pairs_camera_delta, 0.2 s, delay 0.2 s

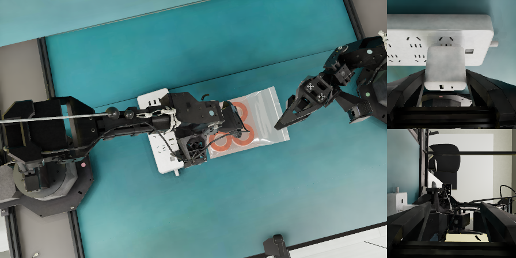R 192 -12 798, -70 70 -12, -1 -18 -98, 60. L -52 32 918, -42 30 86, 30 94 -18, 47. Camera 980, -1 -20 -98

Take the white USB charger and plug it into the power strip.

R: rotation rx=-0.1 ry=-0.1 rz=+0.0 grip=+1 | L: position x=-1 y=+3 z=+12 rotation rx=+0.1 ry=-0.1 rz=+0.0 grip=-45
